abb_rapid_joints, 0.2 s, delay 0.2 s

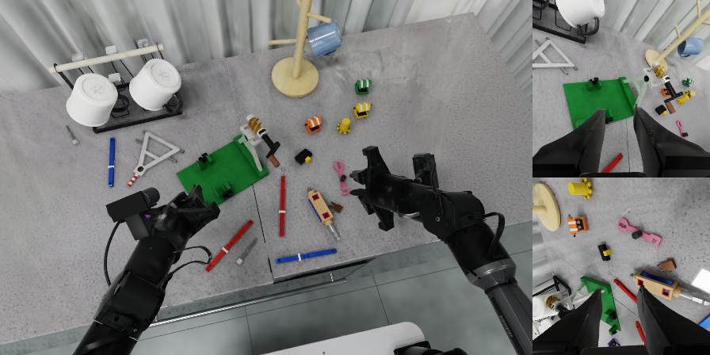R joints 0 79 -61 20 42 70, 361 -226 130, 59 28 -76, -75 -15 -64, 35. L joints -36 80 -66 28 24 -69, 375 93 190, 79 -30 -53, -3 -89 46, 27. Camera 141 -2 759, 39 -7 -92, -20 -98 -1
T_ROB_R: MoveAbsJ [-0.2,79.0,-61.3,20.1,41.8,70.0], vmax, fine, tool0;
T_ROB_R: g_MoveTo 34.6;
T_ROB_L: MoveAbsJ [-36.2,80.1,-66.1,28.2,23.7,-69.0], vmax, fine, tool0;
T_ROB_L: g_MoveTo 26.9;

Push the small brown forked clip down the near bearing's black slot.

T_ROB_R: MoveAbsJ [-2.8,80.8,-59.2,25.2,45.0,82.8], vmax, fine, tool0;
T_ROB_R: g_MoveTo 33.7;
T_ROB_L: MoveAbsJ [-37.2,81.4,-64.9,30.0,25.1,-69.7], vmax, fine, tool0;
T_ROB_L: g_MoveTo 28.4;
